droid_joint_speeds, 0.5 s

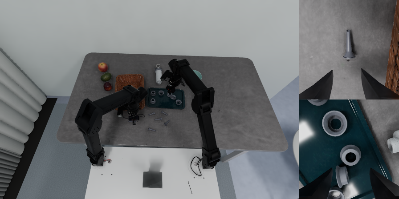R joints 20 138 132 -77 -4 -38, 457 -123 76, 5 11 -99, 86 -52 -1, 48. L joints -38 100 73 -62 0 -129, 248 113 73, -1 1 -100, 100 5 -1, 35. Camera -185 22 953, 54 0 -84, 2 -100 1

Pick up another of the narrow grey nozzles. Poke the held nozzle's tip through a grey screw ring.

[0.02, -0.03, -0.31, 0.32, 0.02, 0.40, 0.45, -0.08, -0.02, -0.35, 0.47, -0.16, -0.16, 0.61]
